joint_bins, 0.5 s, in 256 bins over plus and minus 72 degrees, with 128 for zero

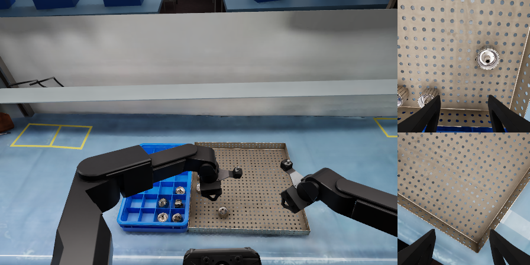R joints -67 61 84 -114 -77 -23 61, 414 -254 140, 29 16 -94, 50 -86 1, 60. L joints 77 -12 -96 68 73 -31 -67, 482 -10 91, 0 -14 -99, -100 -2 0, 53. Camera -20 20 843, 73 2 -68, 0 -100 -3

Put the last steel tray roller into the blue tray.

128 128 128 128 128 128 128 154 130 141 128 118 102 73 146 138
